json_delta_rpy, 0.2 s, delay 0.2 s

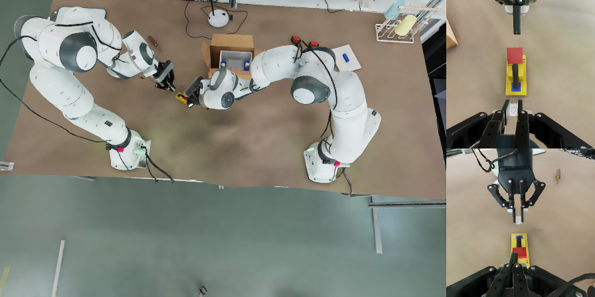R 257 206 84, 37 62 -70, 86 -52 -1, 0. L 325 314 48, -23 -39 -89, -86 51 0, 17. Camera -317 -10 1201, 26 1 -97, 6 -100 1

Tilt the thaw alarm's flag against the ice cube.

{"right": {"position": {"x": 9.3, "y": 13.2, "z": -7.2}}, "left": {"position": {"x": -2.7, "y": -5.4, "z": -5.2}, "grip": 0.00}}
